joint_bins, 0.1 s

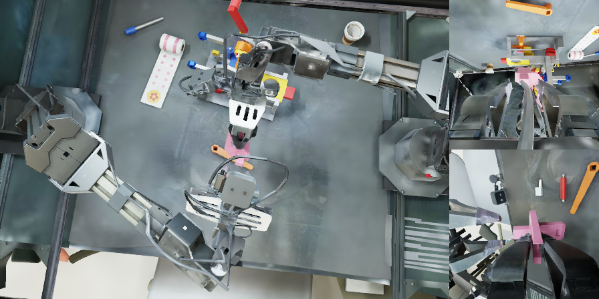R joints -11 19 -17 37 87 -2, -49 0 224, -58 12 -81, 80 -12 -59, 7. L joints -32 37 -40 51 111 -101, -114 2 225, 80 -12 -59, 17 99 3, 33. Camera -196 22 919, 19 1 -98, 9 -100 1

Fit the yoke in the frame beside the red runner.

128 128 128 128 128 129 0 128 128 128 128 128 128 137
